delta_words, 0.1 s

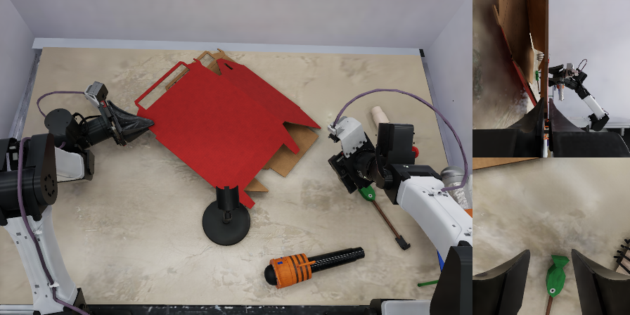R 301 811 338, -25 81 53, 76 -18 62, 55. L -192 779 443, 87 0 49, 0 -100 1, 2. Camera 862, 3 91 41, 100 -3 0

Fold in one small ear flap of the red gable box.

R left 13 away 28 tipaway 16 ccw 6 tipleft 4 close 30 L down 7 near 3 tipaway 0 close 2
